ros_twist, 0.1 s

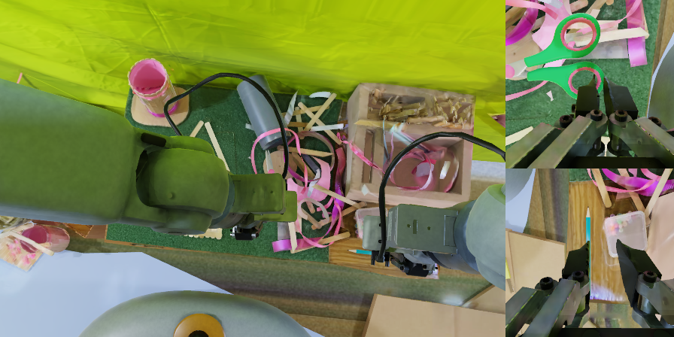R 307 -285 122, -1 11 -99, 100 -2 -1, 22. L 336 -100 72, 2 -31 -95, -100 -7 0, 6. Camera 272 -83 757, 20 2 -98, 10 -100 0

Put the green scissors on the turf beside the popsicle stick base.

right_twist: {linear: {x: 0.018, y: 0.011, z: 0.005}, angular: {x: 0.00, y: 0.00, z: 0.00}}
right_gripper: {position: 0.022}
left_twist: {linear: {x: -0.003, y: 0.126, z: -0.004}, angular: {x: 0.07, y: -0.01, z: -0.18}}
left_gripper: {position: 0.000}
